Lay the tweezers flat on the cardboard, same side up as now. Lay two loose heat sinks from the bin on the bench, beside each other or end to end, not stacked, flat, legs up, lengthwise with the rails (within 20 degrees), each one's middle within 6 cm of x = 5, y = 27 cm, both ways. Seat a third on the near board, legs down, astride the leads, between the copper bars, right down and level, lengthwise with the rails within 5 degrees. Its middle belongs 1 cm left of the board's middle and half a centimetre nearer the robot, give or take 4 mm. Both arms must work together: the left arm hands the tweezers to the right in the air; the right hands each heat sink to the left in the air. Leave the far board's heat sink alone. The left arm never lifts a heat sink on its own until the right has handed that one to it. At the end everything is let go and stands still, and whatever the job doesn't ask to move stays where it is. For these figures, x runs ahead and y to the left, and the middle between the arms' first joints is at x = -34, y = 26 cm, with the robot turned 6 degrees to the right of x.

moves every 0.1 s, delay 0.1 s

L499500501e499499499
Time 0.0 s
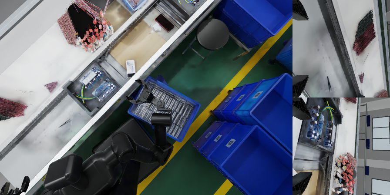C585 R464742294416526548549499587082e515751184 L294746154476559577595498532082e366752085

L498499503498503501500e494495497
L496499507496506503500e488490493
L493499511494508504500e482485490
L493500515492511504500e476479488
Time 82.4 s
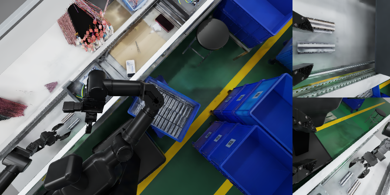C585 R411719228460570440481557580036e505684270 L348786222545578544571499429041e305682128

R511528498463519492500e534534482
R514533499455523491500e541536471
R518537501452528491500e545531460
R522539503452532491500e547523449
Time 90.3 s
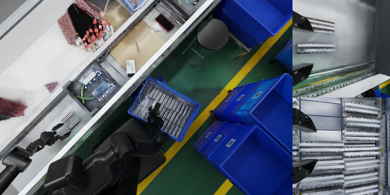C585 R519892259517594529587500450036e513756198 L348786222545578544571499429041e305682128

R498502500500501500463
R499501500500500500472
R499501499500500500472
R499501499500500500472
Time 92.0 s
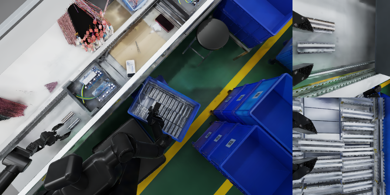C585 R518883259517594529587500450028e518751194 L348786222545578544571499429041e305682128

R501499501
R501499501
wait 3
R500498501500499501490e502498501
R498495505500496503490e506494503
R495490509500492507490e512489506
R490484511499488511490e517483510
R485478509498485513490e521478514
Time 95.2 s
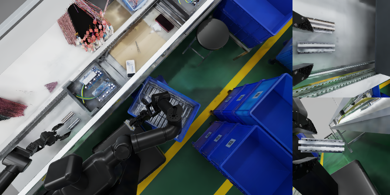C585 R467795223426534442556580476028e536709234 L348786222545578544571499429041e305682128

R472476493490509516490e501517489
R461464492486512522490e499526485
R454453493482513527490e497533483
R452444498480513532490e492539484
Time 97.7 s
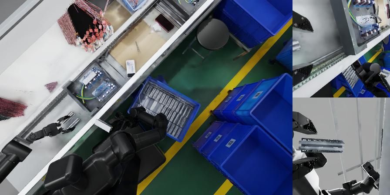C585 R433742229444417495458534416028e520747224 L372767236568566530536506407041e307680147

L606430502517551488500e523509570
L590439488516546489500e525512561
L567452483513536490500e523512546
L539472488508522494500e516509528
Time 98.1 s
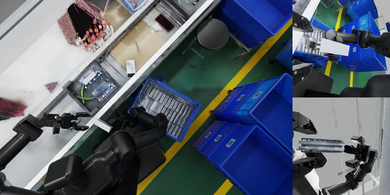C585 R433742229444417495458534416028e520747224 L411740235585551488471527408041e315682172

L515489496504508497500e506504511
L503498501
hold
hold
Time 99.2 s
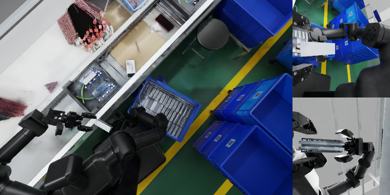C585 R433742229444417495458534416028e521747224 L418736233586548481462534414047e319684178

Re502493512 L509509498
Re502492514 L509508498
L508508498
L504505498499500500460
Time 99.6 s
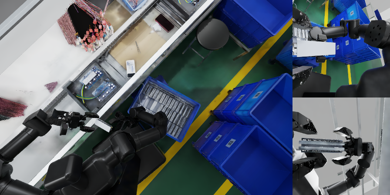C585 R433742229444417495458534416028e521746227 L422739233585549481462533414053e320685180

L502501498500500500460
L501500499500500500460
L501499499500500499463
L501499499500500499463
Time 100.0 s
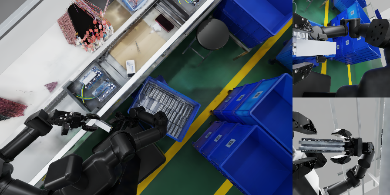C585 R433742229444417495458534416028e521746227 L422740233585549481462533414038e320686180

L501499499500500500463
R500499500500501500514
R500499500500501500509
R500500500500500500507
hold
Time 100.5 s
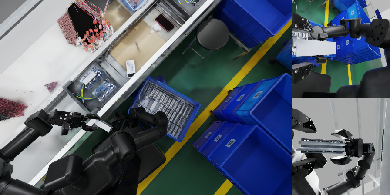C585 R433742229444417495457534416035e521745227 L422741233585549481462533413038e320685180

hold
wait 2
L498496500
L496494500
L495493500e496503496
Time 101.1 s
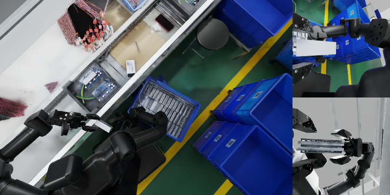C585 R433742229444417495457534416036e521745227 L422740232585549481462533413038e320685180

Re500497506 L496494500e497503496
Re500496507 L497494500
L496496500
L496495500
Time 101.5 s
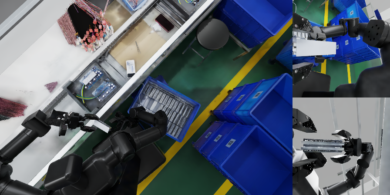C585 R433742229444417495458534416036e521745229 L421738232585549481462533413038e319685179

L497496500
L497496500
L497496500
L497496500
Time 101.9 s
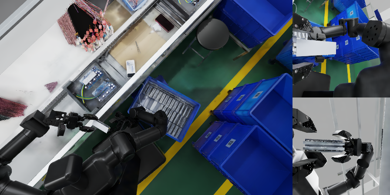C585 R433742229444417495458534416036e521745229 L420736232585549481462533413038e318685178

L498497500
L498498500
L498497500
L498497500
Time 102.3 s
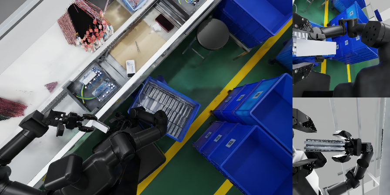C585 R433742229444417495457534416036e521745229 L419735232585549481462533413038e318684177

L498497500
L498498500
L498497500
Re500498505 L497497500
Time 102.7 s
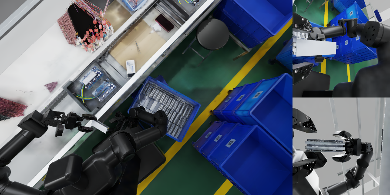C585 R433742229444417495457534416036e521745229 L419734232585549481462533413038e318684177

Re500498505 L497497500
L498498500
L498498500
L499498500
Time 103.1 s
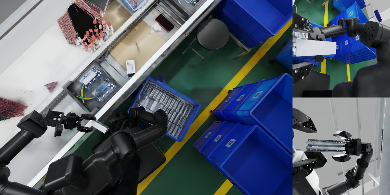C585 R433742229444417495457534416036e521744230 L418734232585549481462533413038e317683177

hold
hold
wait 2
L501499503499499499490e500501501
L506496514498494497490e502501502
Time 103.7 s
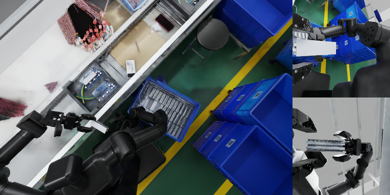C585 R433742229444417495457534416036e521744230 L418733232585548481462533413038e318683177

L512493529496487496490e503500505
L516492541494481495490e505498507
L516493550492476494490e507498508
L511498556490473496490e508497509
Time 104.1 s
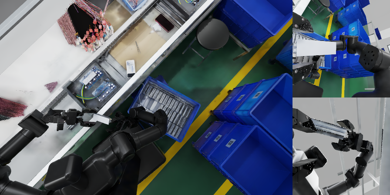C585 R433742229444417495457534416036e521744230 L423730246591541498485528405038e319683179

L505504559489471498490e509497510
L500511558489470499490e510497511
L494520552488470501490e510497511
L487527544488472504490e510498511
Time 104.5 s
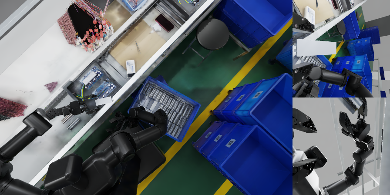C585 R433742229444417495457534416036e521744230 L424733271586541531529512405038e323682183

L483531533488475507490e510498510
L482531523489478508490e510497510
L483529513490482508490e509497509
L485525507491486507490e508498507
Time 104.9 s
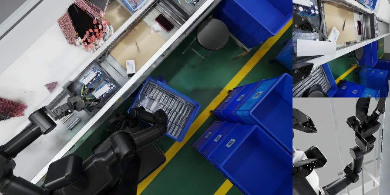C585 R433742229444417495457534416036e521744230 L417747283565556551561501421038e326681187

L488519503494490506490e506499505
L493510502497495504490e504499503
L498503501e502500501
L500499502
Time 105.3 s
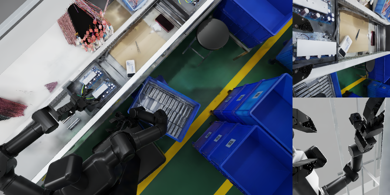C585 R433742229444417495457534416036e521744230 L413754284555565553570500429038e328680188

L499499502
L499500502
L499500502
L499500502
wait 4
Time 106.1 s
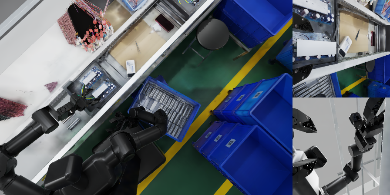C585 R433742229444417495457534416036e521744230 L412754284554565553570500429038e328681189

hold
L500510501e500506502
L501530502500499500490e501518506
L501538500e502522507
L501524497e501513504
L500506500
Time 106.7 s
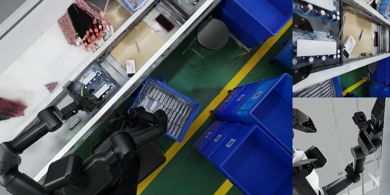C585 R433742229444417495457534416036e521744230 L413763285554565554571500429038e329686190

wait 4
L500501500
L500502500
L500503500
L500503500
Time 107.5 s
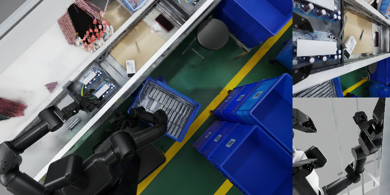C585 R433742229444417495457534416036e521744230 L413764285554565554571500429038e329687191

L500503500e497511499
L499503500e496513498
hold
L500501499
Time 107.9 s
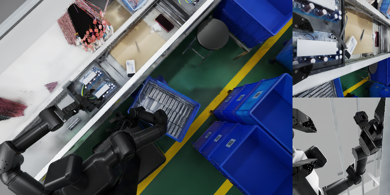C585 R433742229444417495457534416036e521744230 L413765285554565554571500429038e328690191

L500502499
L500503499
L500503499e498510499
L501503499e498509499
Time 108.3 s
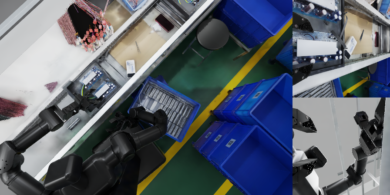C585 R433742229444417495457534416036e521744230 L413765286554564554571500429038e328691190

L501503498
L500503498
L500503498
L500503497
L500503497
L500503498
L500503498
L500503497
L500503497
L500503497
L500503497
L500503498
L500498499
L500493500
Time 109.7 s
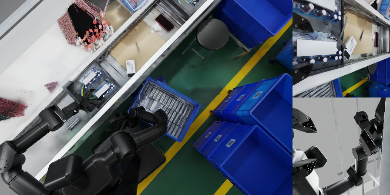C585 R433742229444417495457534416036e521744230 L413765286554564554571500430038e328693190

L500494501
L500495502
L500496502
L500496502
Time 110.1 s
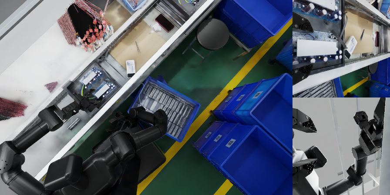C585 R433742229444417495457534416036e521744230 L413765285554565554571500429038e328692190

L500496502
L500496502
L500498501
hold
hold
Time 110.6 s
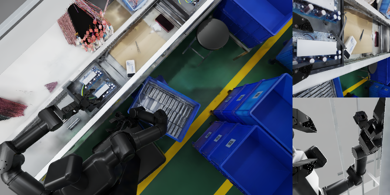C585 R433742229444417495457534416036e521744230 L413764286554565554571500429038e328692190

hold
L500500500
L501501500
L501502499500499500490
L501502498
L502502497
L501502499e498510498
L500503499e498511499
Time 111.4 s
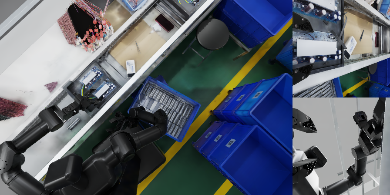C585 R433742229444417495457534416036e521744230 L413764285553565554571500430038e328692190

L501503500
L500502500
L501503499
L501503499
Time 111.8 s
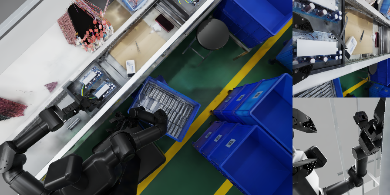C585 R433742229444417495457534416036e521744230 L413765285553565555572500430038e327695190

L501504499
L501504499e499509499
L501503498e499508499
L502503498
L501503498
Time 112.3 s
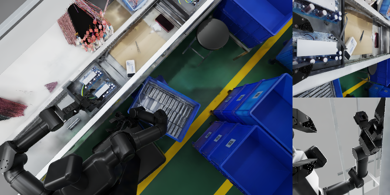C585 R433742229444417495457534416036e521744230 L413765286553564555572500430038e327697190

L501503497
L502503497
L502503498
L501503498
L501503497
L502503497
L502503498
L501503498
L501503497
L502503497
L501498499
L500493500
L500494500
L500496502
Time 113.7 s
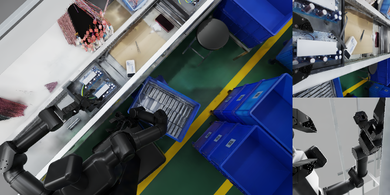C585 R433742229444417495457534416036e521744230 L413764285553565554571500430038e327696190

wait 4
L500501499
L500502499
L501503498
L501503498
L500504498
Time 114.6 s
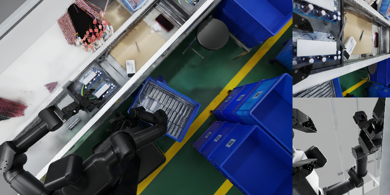C585 R433742229444417495457534416036e521744230 L413764286553565554571500430038e327696190

L500504499
L500504498
L500504499e498510498
L500503499e498510498
